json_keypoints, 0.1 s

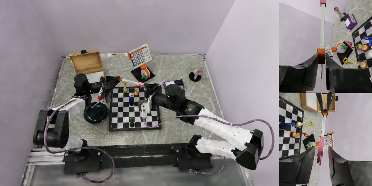R 247 -36 295, 53 79 -30, 40 7 91, 33. L 339 107 245, 19 -98 0, -37 -7 -93, 15. Camera -173 22 953, 52 -4 -86, -4 -100 2
{"right": {"points": [183.3, -130.8, 330.2, 236.6, -37.6, 270.4, 257.8, -33.7, 318.7]}, "left": {"points": [316.7, 224.4, 244.3, 332.9, 105.3, 228.2, 345.9, 107.9, 261.0]}}

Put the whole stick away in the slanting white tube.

{"right": {"points": [183.4, -131.9, 330.0, 237.9, -39.2, 270.5, 259.3, -35.8, 319.0]}, "left": {"points": [316.8, 224.4, 244.2, 335.8, 105.9, 235.2, 343.2, 107.3, 253.8]}}
